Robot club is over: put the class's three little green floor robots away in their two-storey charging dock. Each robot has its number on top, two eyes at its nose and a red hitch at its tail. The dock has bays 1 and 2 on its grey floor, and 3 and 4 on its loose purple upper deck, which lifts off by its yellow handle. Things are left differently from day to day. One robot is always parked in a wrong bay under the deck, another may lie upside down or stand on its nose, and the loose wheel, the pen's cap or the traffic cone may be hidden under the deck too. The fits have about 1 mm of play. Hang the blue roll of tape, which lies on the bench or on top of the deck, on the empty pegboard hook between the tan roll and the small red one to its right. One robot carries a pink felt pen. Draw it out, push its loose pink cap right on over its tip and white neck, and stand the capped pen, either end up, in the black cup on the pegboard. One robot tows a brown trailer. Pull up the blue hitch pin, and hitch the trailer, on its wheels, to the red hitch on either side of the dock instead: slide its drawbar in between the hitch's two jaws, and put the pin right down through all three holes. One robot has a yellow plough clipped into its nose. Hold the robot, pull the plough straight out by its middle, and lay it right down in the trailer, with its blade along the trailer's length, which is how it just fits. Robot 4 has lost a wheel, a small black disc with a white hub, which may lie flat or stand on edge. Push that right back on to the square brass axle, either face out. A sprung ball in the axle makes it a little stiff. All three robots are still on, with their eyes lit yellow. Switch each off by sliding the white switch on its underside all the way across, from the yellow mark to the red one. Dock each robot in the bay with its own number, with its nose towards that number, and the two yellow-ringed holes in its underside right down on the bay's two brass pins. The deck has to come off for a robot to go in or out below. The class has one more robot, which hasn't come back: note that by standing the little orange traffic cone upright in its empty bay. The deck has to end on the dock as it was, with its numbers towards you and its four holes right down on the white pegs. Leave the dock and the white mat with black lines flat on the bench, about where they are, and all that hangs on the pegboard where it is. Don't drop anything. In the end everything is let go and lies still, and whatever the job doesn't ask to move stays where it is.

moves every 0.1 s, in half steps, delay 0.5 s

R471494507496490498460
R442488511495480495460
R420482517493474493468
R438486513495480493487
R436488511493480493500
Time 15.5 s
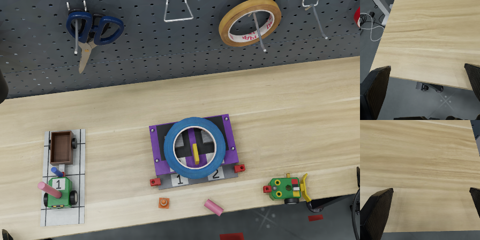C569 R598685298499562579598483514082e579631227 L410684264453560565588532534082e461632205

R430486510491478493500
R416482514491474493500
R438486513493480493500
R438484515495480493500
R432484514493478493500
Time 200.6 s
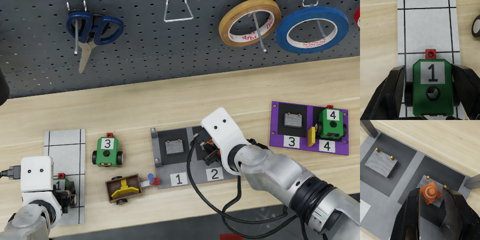C569 R516687310460577549579501562024e560628259 L443687289496582557600502505050e447624224

L500502498498500500490
hold
hold
hold
hold
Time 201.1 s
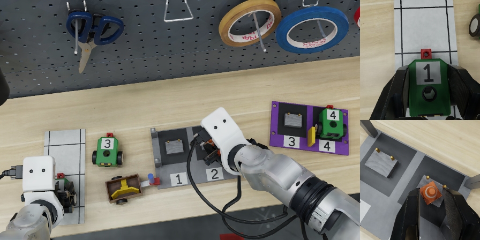C569 R516687310460577549579501562024e560628259 L444688289496582557600501504040e447624224

R502480496 L500484498
R505462493 L500466498
R505444489 L502450502
R504442486 L499438512506498499490
R500450480496498516476 L520442514512502485490
R495456473490498531476 L541448515515506474490
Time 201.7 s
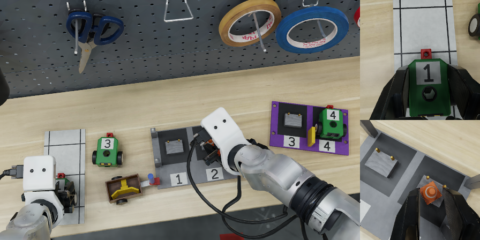C569 R516687310461578549579501562024e561628258 L444688289497583556600502504040e447623224

R495460471489498541489 L556448521518508464490
R489456473488498547500 L560446523521508462490
R489454473490498547500 L560446523521506462490
R491452475490500547500 L558446521521506462490
R493452475491500545500 L558446521521506460490
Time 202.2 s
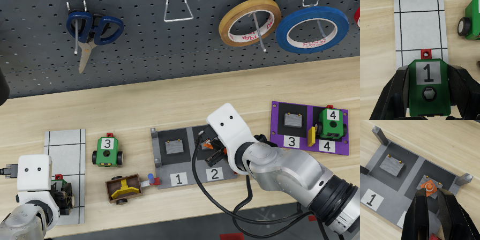C569 R517678308458577548578504562006e567627257 L446680287501583555600498502040e444620221

R493452475491500545500 L560446519519508460490
R493452475489498545500 L560446519519508460490
R495452473488498547500 L560446517519508460490
R497454473488500547500 L561446515519506458490
R499454474489500545500 L560446517519506458490
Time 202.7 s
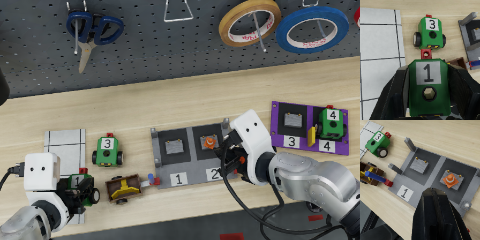C569 R516670300433563540571537560000e576627250 L460671289528573562595469494040e444619218

R499454476491500545500 L560446517519506460490
R499454476491500545500 L559446515519506460490
R499456474489500545500 L559444515521508460490
R499456474487500545500 L561444515519508458490
R501458472487500545500 L561446513519508458490
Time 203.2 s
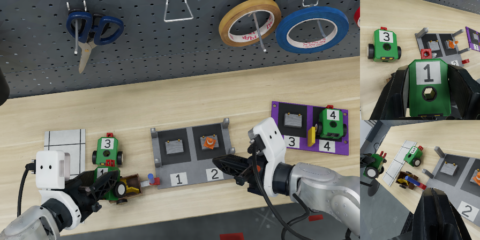C569 R515662293416542534554563556000e580627244 L474663290551556566581444484040e445621217

R501460472487500545500 L559448511517508460490
R501462474487502541500 L555452508517506462490
R501468478490502535500 L547456508514506467490
R500472482491500529500 L540462507511504471490
R499480490494500519500 L523470507508502481490
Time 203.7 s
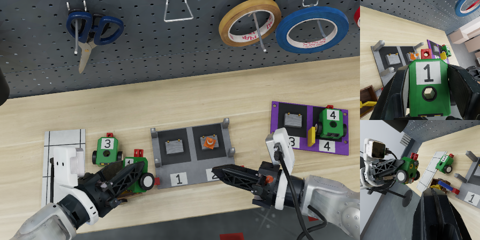C569 R514654287407518531532580551000e581628239 L485654292566534567564427474040e448625218

R494490497495502511500 L519474506508502483490
R488496499495502507500 L517474506508502485490
R486496500497502506500 L519474506508502483490
R486498500498500504500 L519476506508502485490
R486496500 L517476506508500485490
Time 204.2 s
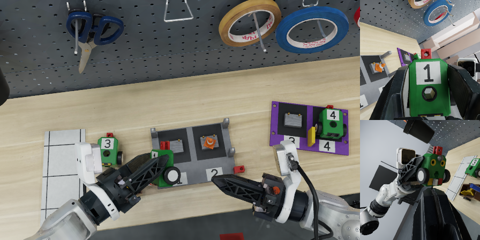C569 R512647282405495530509589545000e580630235 L496647293575512565544417465040e452629219

R484498500496500504500 L518476504508500487490
R484498500495500505500 L518476504508500487490
R488498499 L512480503505502489490
R496500498 L508482503505502491490
L504486504503500494490
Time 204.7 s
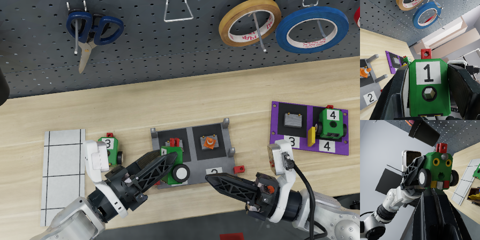C569 R509646283405492530506589544000e578631235 L499645294577504564536415462040e454630220

L504486502
R500500496 L504486502505500495490
R500500496 L504486504505500495490
R500500496 L502488504
L500494502
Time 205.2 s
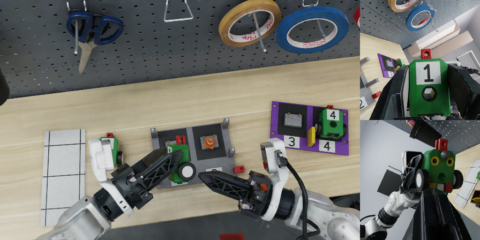C569 R507645283405490530505590543000e577632236 L501643294577500563533414460040e455631221

hold
hold
hold
hold
R487500505498500500500
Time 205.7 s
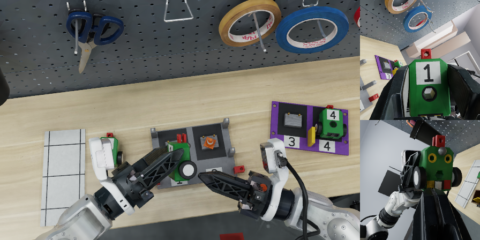C569 R507645283405490530504590543000e577632236 L501642294577498563531414459040e455631221

R475498509494502499500
R475502511494502499500
R485508508
R491514507
R493516507
R493518509
R493520509
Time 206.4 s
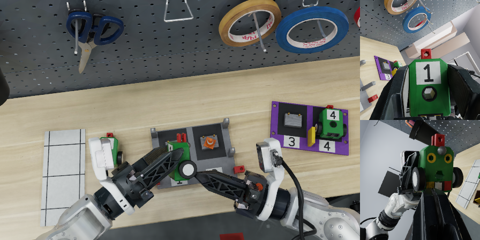C569 R505645284406491532505591540000e576632236 L501642294577497563530414459040e455631221

R493514507
R496510504
R504504500 L502498498
R510500499 L502498498
R510498499
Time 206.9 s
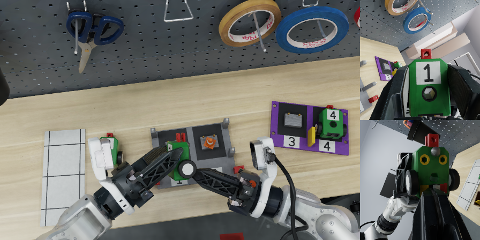C569 R504647285406490532503592539000e574633237 L501642294577497564531414459040e455631221

R512502499
R514502498
R517502496
R517498496 L498502504
R514498498
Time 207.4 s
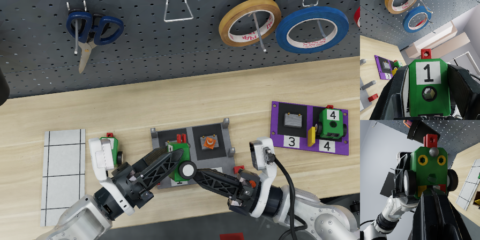C569 R504647285405490531504592540000e574633237 L501642294578497563530414459040e455631221

R510498499
R504496500
hold
hold
hold
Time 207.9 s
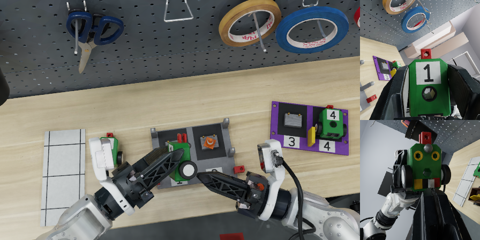C569 R508648284405492531505592540000e576632236 L501641294578497563530414459040e455631221

hold
R521512510500508486517 L501512506494496513490
R540524521499514472517 L498524514491492525490
R553528528500520464513 L500530516488490533490
R553526530500522462500 L498534516488490537490
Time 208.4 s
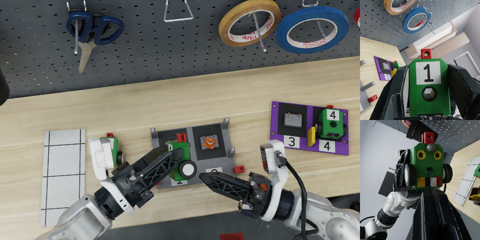C569 R508648284405491531505592540000e577632236 L501642294577497563530414459040e455631221

R553526530500522462500 L498536516487490539490
R555526533500522462500 L498536518487492539490
R557528533500522462500 L498538518487492539490
R559528531498524462500 L496538516485490539490
R559528531501524460500 L496538516486490537490
R559526533501524460500 L498536516488490537490
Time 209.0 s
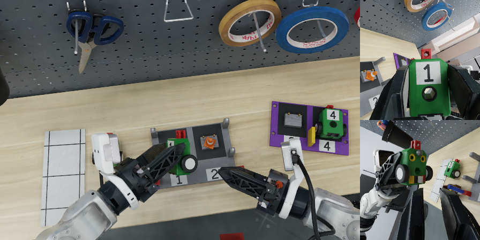C569 R519654288411516543533587536017e582628233 L501648298571519568551419470040e455631223

R561528533501522460500 L496536518488490537490
R565530534501522458500 L496538516487490539490
R565530534501522458500 L494536517485490539490
R565530534501522458500 L494540515485490539490
R565528534503522458500 L492540515485490539490
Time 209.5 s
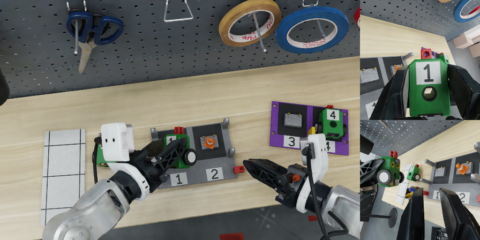C569 R531661294427540556561574527017e586625232 L501655302557543570572433482040e457632228

R567528534503522456500 L492540515485490539490
R569530534501524456500 L490538517485490541490
R567530534501524456500 L490538517487490541490
R567532532499524456500 L490540517487488541490
R569532530499522456500 L488538517487488541490
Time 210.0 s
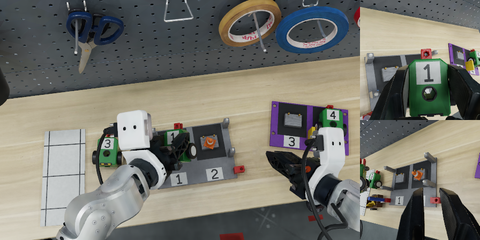C569 R543667299451559564583553515017e587624233 L501663306538562568588453493040e461633235

R567530528499522458500 L488536519487490539490
R561528525500520462500 L488532515488492535490
R548522520499516470500 L488528513491494529490
R536522518501510478500 L489526507495496522490
R524520517502506484500 L491522507498498516490
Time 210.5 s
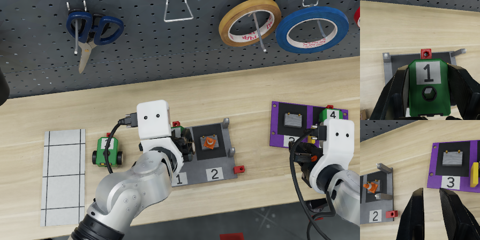C569 R556674306482569570597525500017e585625236 L500671310514576563597478505040e468632243

R518520514503504488500 L493516507501498510490
R516516514503504490500 L497512510501500508490
R515514514503504492500 L499508508503500506490
R513512514503502492500 L501508508503502508490
R513512514503502492500 L501506508503502506490
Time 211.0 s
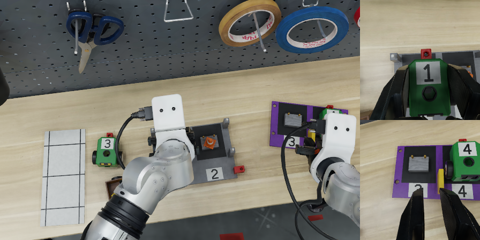C569 R564679309501572569599507491017e582627240 L498677312498582557599495510040e474631248

R511510513503502492500 L499508508501502508490
R509506511503502494500 L499502508501502506490
R507500509 L501498508
R505496509 L501494508
R503496508 L501494508
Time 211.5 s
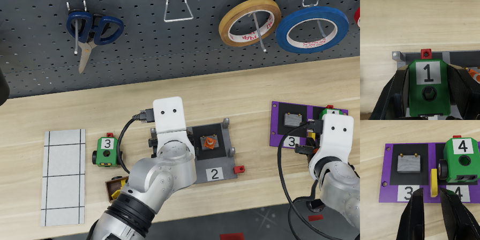C569 R566683310506572569599503488017e580629241 L498681312495583556599499511040e476631249

R501496508 L501494506
R501496508 L501494506
R501496506 L501494506
R502498504 L502494504
hold
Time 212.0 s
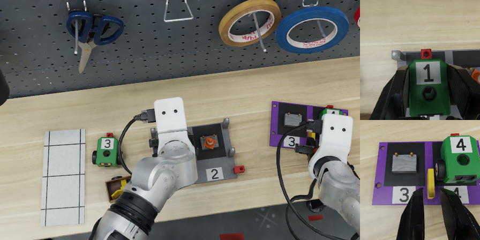C569 R567684311507572569599502487017e579629242 L498682312493583555599500512040e477631250

hold
hold
hold
L500510498
L500518496
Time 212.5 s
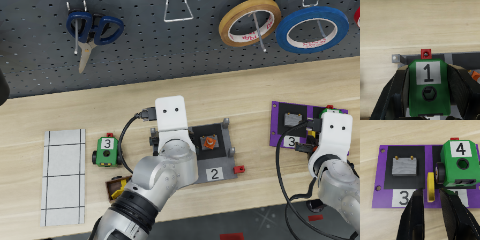C569 R567684312508571570599501488017e578629242 L498681313493582557599501511040e477631250

L500524496500498498490
L498520496
L498516498
L498514498
L500514498
L500512498
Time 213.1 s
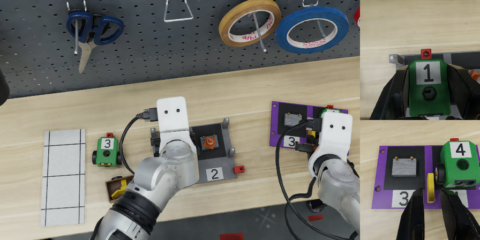C569 R567684312508571570599501488017e578629243 L498683313493582557599501510040e477631250

L498512500
L498512502
L500510500
L500504500
hold
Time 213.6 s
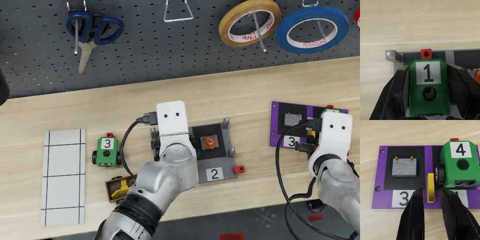C569 R567684312508571570599501488017e578629243 L498686313494582557599500511040e478631249

hold
L500502500498500500514
L500502500498500500511
L500502498498500500507
L500502498
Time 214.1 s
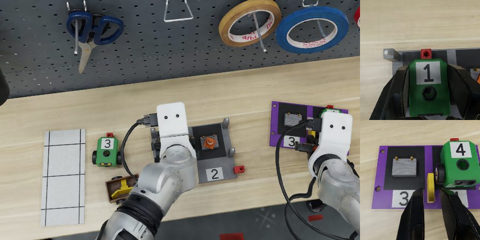C569 R567684312508571570599501488017e578629243 L498687313493582557599500511040e479631250

L500502498
hold
hold
R502510502
R502520504
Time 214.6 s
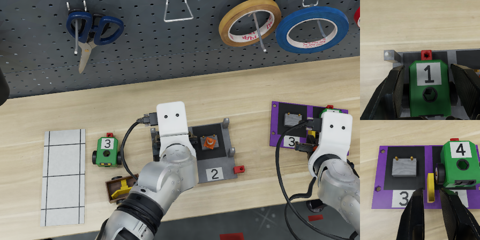C569 R567684312508571570599501488017e578629243 L498687313493582557599501511050e479631250

R503524506
R505522505
R506514503
R504512502
R502512504
R501516508
R503516506
R504512502
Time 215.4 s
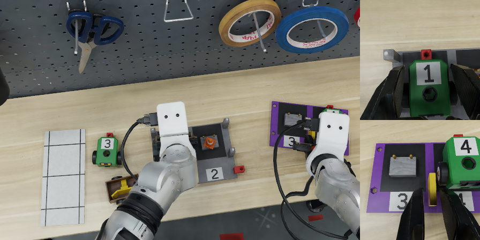C569 R567687313508571570599501487017e576630244 L498687313493582557599500511050e479631250

R502506500
hold
hold
R500500500502500502483
R500500500502500502483
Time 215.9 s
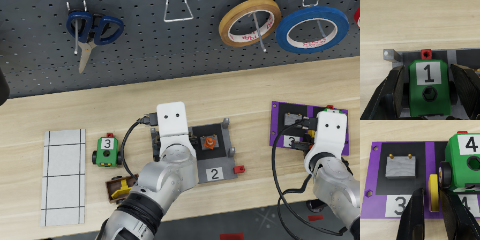C569 R568690314508571570599501487017e574630246 L498687313493582557599500511050e479631250

R500500500500500500494
R500502498500500500494
R500502498500500500494
hold
hold
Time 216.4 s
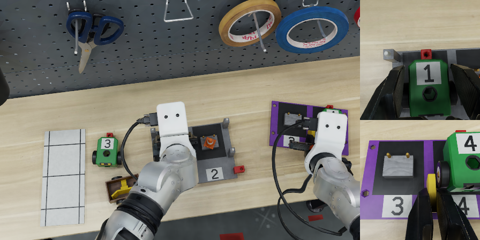C569 R568690315508571570599501487007e574630246 L498687313493582557599500511050e479631250

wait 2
R500482498 L500480496
R500462498 L501462492
R498442500 L505444489
R499430510 L505438491
R469438504502498502494 L487456492
R442448495500494504494 L468478494502504500500
R425454491500492504494 L452492494502506502500
R446466494 L470494499
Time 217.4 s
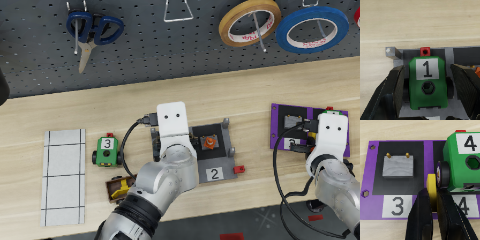C569 R568688313508572569599500489007e575630245 L499684312494582556599500511050e477632249

R445470492500494502494 L472494499
R436466493500494502494 L464496498500504498500
R419462491500490502494 L452498496500506498500
R440468495500492502494 L468496498
R440474493502492500494 L470496499502504498500
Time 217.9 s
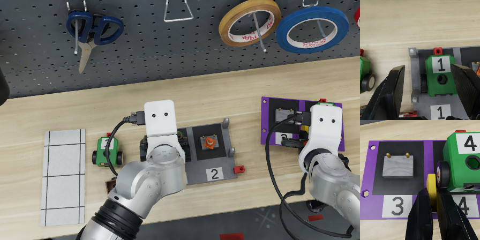C569 R558678311504572569600502492007e578629244 L492678310493582557600502509050e470632246

R433478490502492500494 L464496498502504498500
R413476488504488502494 L448496498502504500500
R440480495504490500494 L466494500
R442484493504490498494 L466494500500504500500
R434488492506490497494 L460496497500504500500
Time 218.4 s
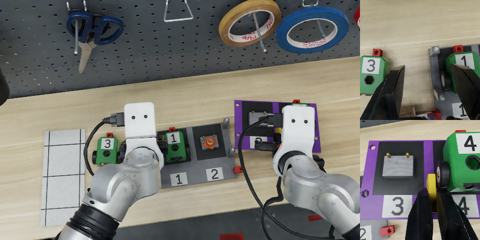C569 R546673309502574567600501496007e573631245 L485678309497582557600501505050e464630244

R415488488506486499494 L444498496500504502500
R440492493506490499494 L462496498
R448492494506492497494 L468498502502502500500
R444490494506492497494 L468500502502502500500
R432490492506490499494 L462502502
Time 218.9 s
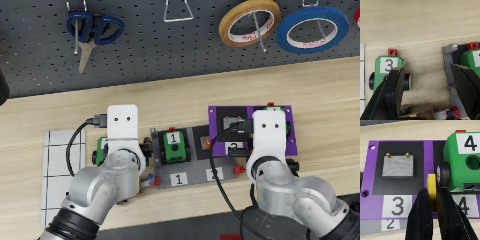C569 R531671306496573568600503503007e567633247 L476678308498583556600502501050e459628242

R442490495506490499494 L466502502502502502500
R460492497504494498494 L472500501
R468498498504494500494 L477506503
R474502499 L483510506
R478504501 L485514506
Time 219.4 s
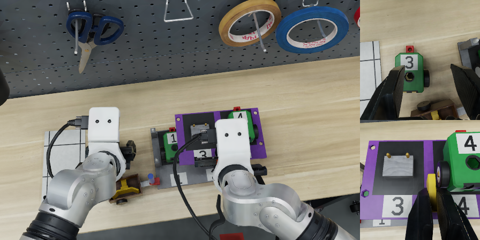C569 R517671303491572569599502511007e559634248 L470679307501583556600500498050e455626241

R477502503 L489512507
R479500504506496501494 L491510509
R479500504506496501494 L491508509
R480500502504496500494 L491508509
R480498502 L491506507
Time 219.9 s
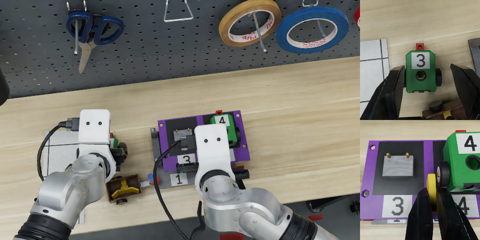C569 R512673302490572568599500514007e555635248 L467681306502583555600500497050e454625241

R485492504 L491502505
R487490505 L491498505
R489488505506498503494 L493496505
R489488505 L493496505
R487488505 L493496505
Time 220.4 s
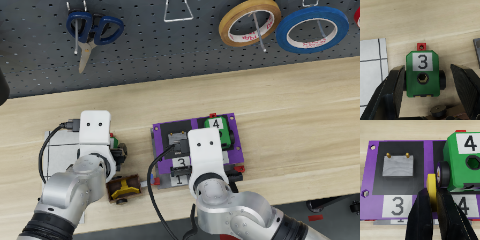C569 R510676301490572568599500515007e553635248 L467684307502583556600500497050e455626241

R490488503 L494496503
R492490503 L496496502
R494492503 L496498502
R496494502 L496498502
R496496502 L496498502
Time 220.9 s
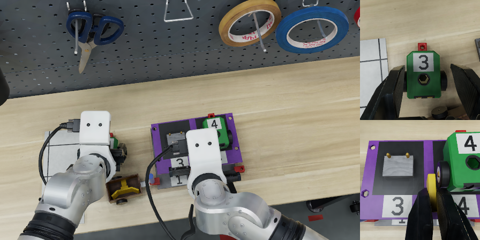C569 R509676301490571569599500515007e553635248 L467684307501583556600500497050e455626241

hold
hold
hold
hold
R502510500498502498494
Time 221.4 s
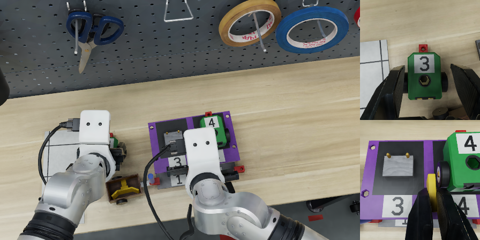C569 R508675302488570570599501516007e552635248 L467683308501583556600501497050e455626241

R502518500
R502520500
R502516500
R500512500
R500512498
R502514498
R500516500500502500494
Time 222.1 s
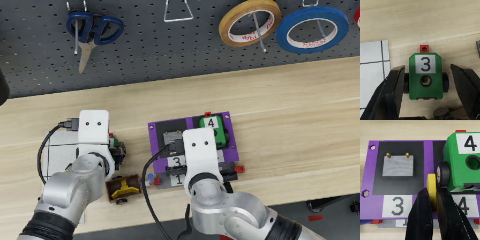C569 R508677302490571570599500515007e551635248 L466683308501583556600501497050e455626241

R500520500
R500516498
R502508498
hold
hold
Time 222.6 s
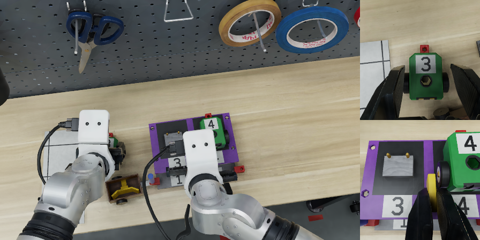C569 R508679302490570570599500515007e551635248 L466683308501583556600501497050e455626241

hold
hold
hold
R502502498498500498514
R502502498498500498511
R500502498498500500508
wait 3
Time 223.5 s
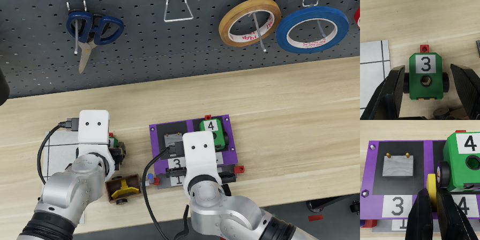C569 R508680302490571570599500514009e550635248 L466683308501583556600501497050e455626241

L500510502
L499516506
L499520506
L504520504
L504520504
L505518507
L505518505
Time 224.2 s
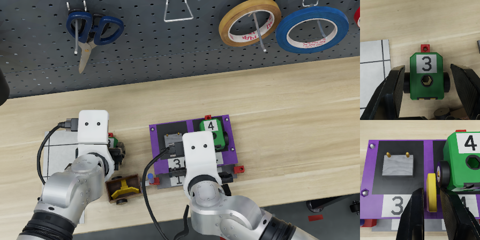C569 R508680302490571570599500514017e550635248 L465684308500583556600501498050e456626242

L504516502
L506510501
L506506501
L508502499
L508502499
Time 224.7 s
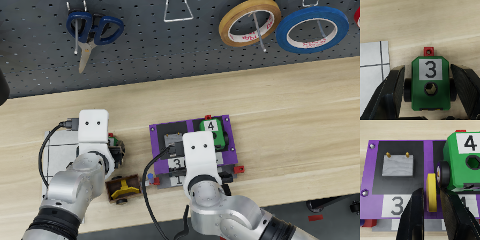C569 R508680302490571570599500514017e550635248 L465687310500583556600501499050e457627243

L508502499500504500480
L506504499500502502479
L504502498500502502488
L504502498500502500491
L502502498500502500491
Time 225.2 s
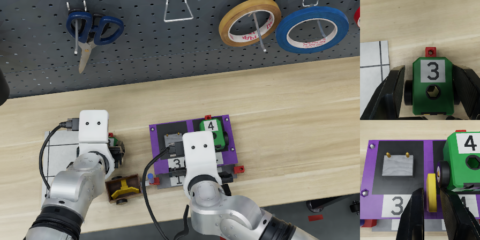C569 R508680302490571570599500514017e550635248 L465688310500582557600501499050e458627244

L502502498500500500490
hold
hold
hold
hold
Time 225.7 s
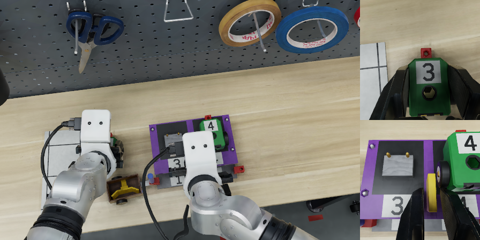C569 R508680302490571570599500514017e550635248 L466688310501582557600501497040e458627244

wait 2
R500482498 L500484498
R501466494 L500468498
R501452490 L500452500
R505452489 L497438510
R508452487 L512444503506502487490
R507452489 L529452497509504473490
R512464483498494514483 L539456496510506465490
R516476480497490528483 L544452499513506461490
R519480478497488540494 L542450501515506461490
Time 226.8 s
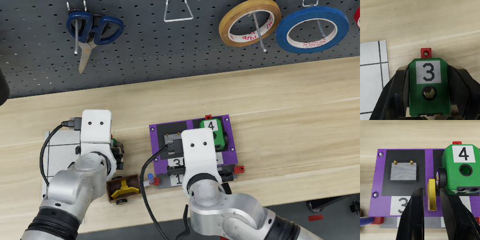C569 R508673301490570571599500514017e552635248 L466683309500583556600502496040e456626242

R511476477497486546500 L542450499515506461490
R510474479499486546500 L542448501515506461490
R512472481499486546500 L542448503515506461490
R514472482499488546500 L540448501515506461490
R516474482497488546500 L540448499515506461490
